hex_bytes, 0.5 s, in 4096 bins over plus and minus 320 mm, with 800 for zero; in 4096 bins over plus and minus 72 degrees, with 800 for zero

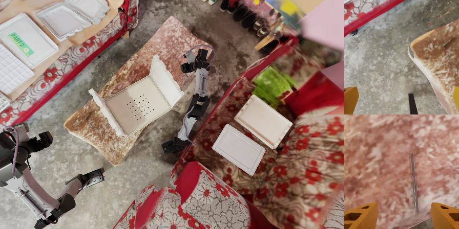R 295 1054 544, -22 87 44, 90 1 44, 51. L -474 873 31, -18 89 43, 93 1 36, 94. Camera 1180, 18 97 18, 98 -18 0

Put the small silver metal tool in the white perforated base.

7EE82C8857F37F77D0801800800800800800800000
